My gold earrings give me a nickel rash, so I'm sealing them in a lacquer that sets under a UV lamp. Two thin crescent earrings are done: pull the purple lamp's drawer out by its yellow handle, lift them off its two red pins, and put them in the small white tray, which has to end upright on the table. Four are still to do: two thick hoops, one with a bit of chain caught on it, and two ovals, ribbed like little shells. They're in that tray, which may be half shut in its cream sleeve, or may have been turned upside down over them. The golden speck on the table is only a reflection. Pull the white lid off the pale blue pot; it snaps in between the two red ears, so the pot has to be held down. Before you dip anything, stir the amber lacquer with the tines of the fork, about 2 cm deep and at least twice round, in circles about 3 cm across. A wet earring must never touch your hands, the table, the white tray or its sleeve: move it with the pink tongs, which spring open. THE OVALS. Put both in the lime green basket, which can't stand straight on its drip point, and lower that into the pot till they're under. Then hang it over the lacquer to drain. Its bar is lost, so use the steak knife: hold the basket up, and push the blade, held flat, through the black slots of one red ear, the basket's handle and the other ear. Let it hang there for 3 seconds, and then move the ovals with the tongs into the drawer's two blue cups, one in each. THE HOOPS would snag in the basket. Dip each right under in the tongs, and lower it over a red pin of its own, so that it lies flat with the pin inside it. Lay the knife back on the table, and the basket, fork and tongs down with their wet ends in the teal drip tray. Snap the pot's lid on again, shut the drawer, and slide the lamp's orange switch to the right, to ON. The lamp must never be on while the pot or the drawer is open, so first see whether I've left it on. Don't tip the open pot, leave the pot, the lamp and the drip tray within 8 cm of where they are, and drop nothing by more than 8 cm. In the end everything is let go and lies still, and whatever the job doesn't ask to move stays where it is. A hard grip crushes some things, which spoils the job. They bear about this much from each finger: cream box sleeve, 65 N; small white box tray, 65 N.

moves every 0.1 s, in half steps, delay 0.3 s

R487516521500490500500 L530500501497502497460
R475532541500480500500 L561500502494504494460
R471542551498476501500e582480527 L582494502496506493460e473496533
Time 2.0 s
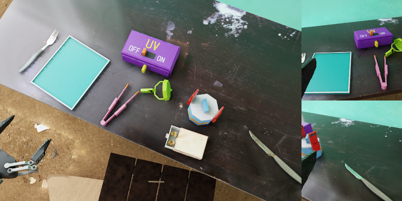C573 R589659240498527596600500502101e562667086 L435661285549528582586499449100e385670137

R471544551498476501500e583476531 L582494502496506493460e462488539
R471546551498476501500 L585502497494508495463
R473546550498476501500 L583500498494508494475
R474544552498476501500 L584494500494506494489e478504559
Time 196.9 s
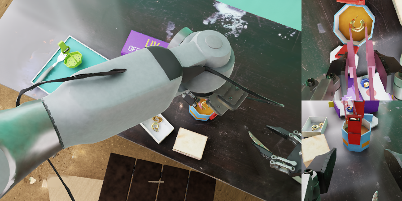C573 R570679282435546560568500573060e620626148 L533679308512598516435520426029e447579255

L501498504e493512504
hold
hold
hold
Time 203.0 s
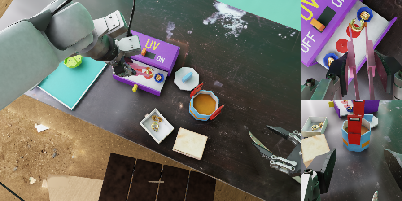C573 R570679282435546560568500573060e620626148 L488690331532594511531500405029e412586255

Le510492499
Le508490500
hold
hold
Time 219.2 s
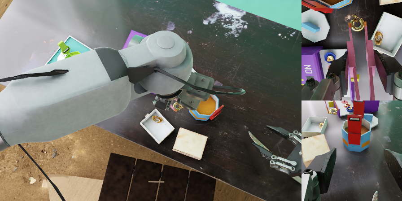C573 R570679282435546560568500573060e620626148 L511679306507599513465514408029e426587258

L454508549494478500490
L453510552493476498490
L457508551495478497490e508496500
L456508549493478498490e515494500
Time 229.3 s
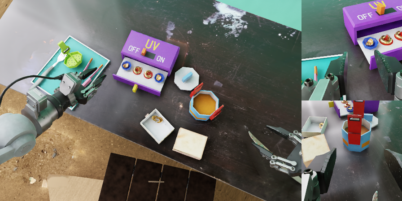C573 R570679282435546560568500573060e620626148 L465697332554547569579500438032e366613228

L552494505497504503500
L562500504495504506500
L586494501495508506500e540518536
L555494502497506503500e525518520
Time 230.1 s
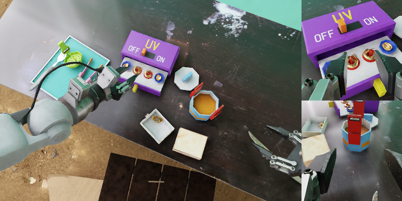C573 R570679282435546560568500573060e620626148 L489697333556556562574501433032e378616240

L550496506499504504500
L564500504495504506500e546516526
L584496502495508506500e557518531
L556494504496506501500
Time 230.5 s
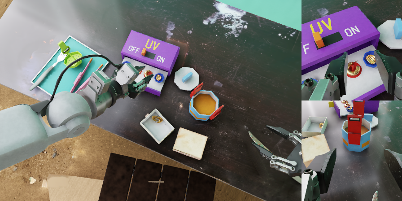C573 R570679282435546560568500573060e620626148 L500698333556560557571500430032e386616246

L549500504497504503500
L558504505495504506500
L575498500495508506500
L556496504497506503500
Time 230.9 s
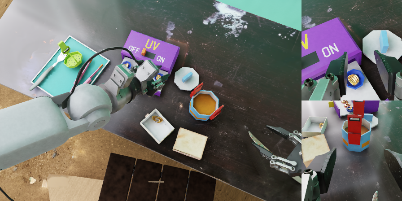C573 R570679282435546560568500573060e620626148 L512697333556563553568500427032e395618251

L536506508497504503500
L530516503497504503500
L528518502497504503500
L521518500
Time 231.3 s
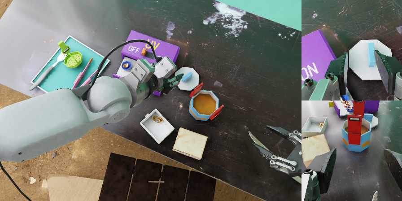C573 R570679282435546560568500573060e620626148 L523698334556567549565500424032e404618255

L515516500497502503500
L514514498
L516512497499502502500
L516512497499504502500
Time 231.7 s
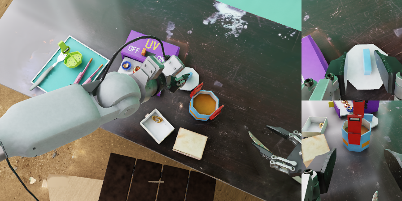C573 R570679282435546560568500573060e620626148 L528701334556569546564499423032e410619256

L515514495
L508510500
L506508498
L503504497
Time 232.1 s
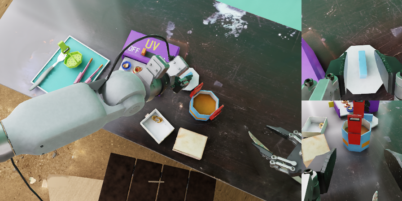C573 R570679282435546560568500573060e620626148 L530702334556570544563499422032e413619257

L503502497
L503502497e507492502
L503502497
L503500497
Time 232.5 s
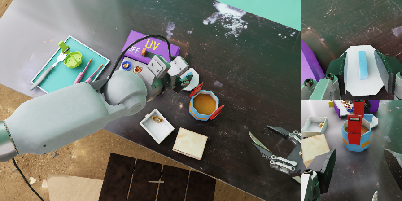C573 R570679282435546560568500573060e620626148 L531703335556570544563499422032e414620257

L504498499
hold
hold
hold
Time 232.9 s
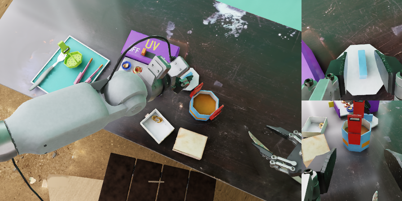C573 R570679282435546560568500573060e620626148 L531704334556570544563500422032e414619258

hold
hold
hold
L499512498499496502490
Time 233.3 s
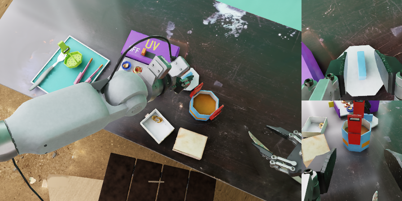C573 R570679282435546560568500573060e620626148 L531703334556570544562500422032e414619258

L499522498499492502490
L499526496500490500492
L497522497500492500500
L501518496
L501514498
L498516501
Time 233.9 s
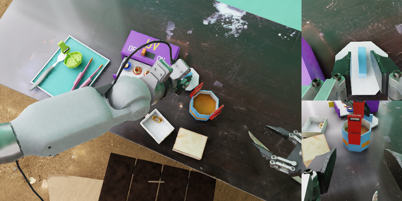C573 R570679282435546560568500573060e620626148 L531707334553571547566500425022e416621258

L497518503
L498512501
L498506501500500500478
L498502501500500500478
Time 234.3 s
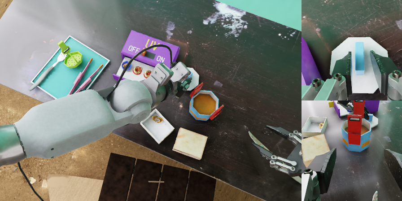C573 R570679282435546560568500573060e620626148 L531710334553571547567500426021e416622257

L496502501500500500487
L496502501500500500490
L496502501500500500490
L496502501500498500490
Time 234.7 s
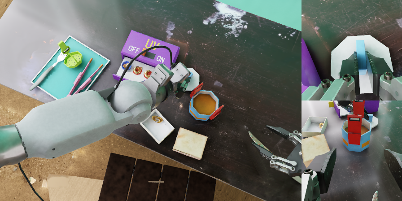C573 R570679282435546560568500573060e620626148 L531711334553571547567500426010e417623257

L496502501
hold
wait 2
L498468501
L498434501
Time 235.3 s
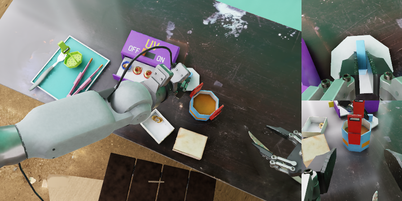C573 R570679282435546560568500573060e620626148 L531711334553570547567500426010e416622257

L497408497502502499490
L495400489
L474434470501506498490
L461460455501508498490
L456480453500506500490
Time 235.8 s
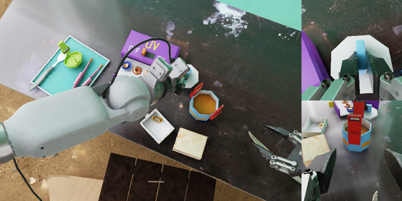C573 R570679282435546560568500573060e620626148 L529700333552572547567500426010e412618257

L470482442500506500490
L480482433502506499490
L483486436
L502490432
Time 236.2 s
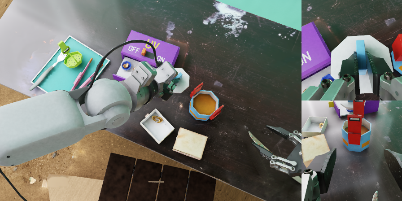C573 R570679282435546560568500573060e620626148 L520694325553572545565499424010e400613254

L518490428
L527492429
L540492440
L554492450
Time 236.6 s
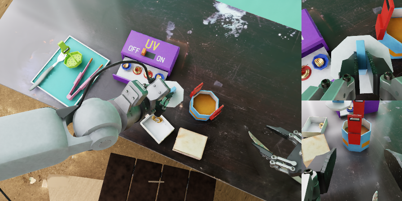C573 R570679282435546560568500573060e620626148 L517692313553572545564500424010e394613250

L557490455
L557492481
L558494505
L557492522
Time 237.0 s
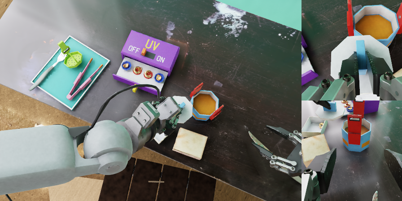C573 R570679282435546560568500573060e620626148 L522692303553572545565500424010e395614251

L544494528
L528494523
L524494518e524486509
L526494515e526484509
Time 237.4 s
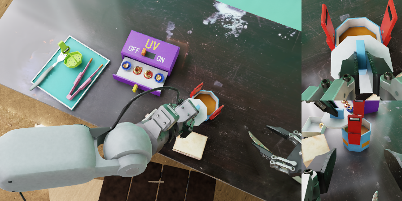C573 R570679282435546560568500573060e620626148 L533692302554571544564500423010e405615255

L527492519
L522492516
L514494510
L513494509
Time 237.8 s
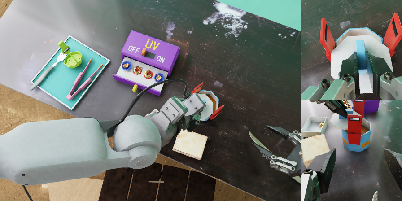C573 R570679282435546560568500573060e620626148 L537693306554572544564500423010e409614257

L516494510
L516496512
L516496512e518486505
L514496510e516484505
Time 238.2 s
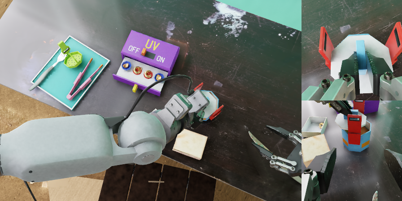C573 R570679282435546560568500573060e620626148 L540693308554572544564500423010e412613258

L511492507
L507492504
L505492503
L505492503
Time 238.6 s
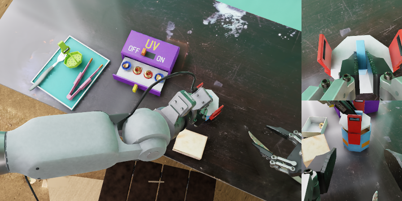C573 R570679282435546560568500573060e620626148 L542693309554572544564500423010e415612258

L505492503
L505494503
L504496501
hold
hold
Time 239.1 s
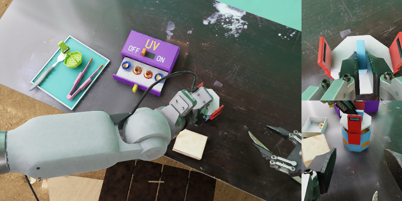C573 R570679282435546560568500573060e620626148 L542693310554571544564500423010e415612258

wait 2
L502502499
hold
L502510499
L500516500
L497520497
L494520495499502502490
L494518494
L493520492497502503490
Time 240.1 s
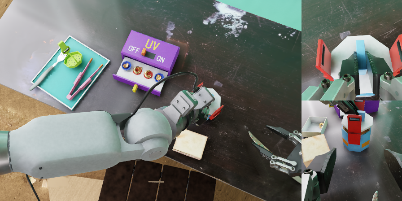C573 R570679282435546560568500573060e620626148 L543693310555571545564500423010e416612258

L491524490
L488530489495500506490
L488528489495500506490e504496501
L488528489495500506490
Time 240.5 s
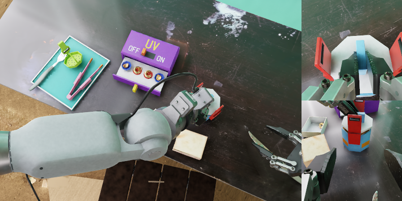C573 R570679282435546560568500573060e620626148 L543694310555571545563500422010e416613258

L489528491495500506490
L489528491
L488528489
L488528489
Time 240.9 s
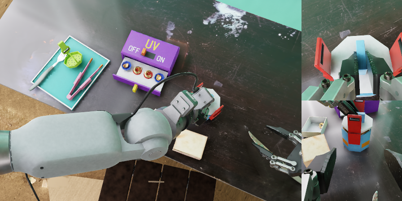C573 R570679282435546560568500573060e620626148 L543694310554571545563500423010e416612259

L488528489
L488528489
L488528489
L488528489
L488528489
L488528489
L488528489
L488530487495502506490
L485534486495502506490
L483536486495500506490
L483538484495500506490
L483538484495500506490
L483536484494500506490
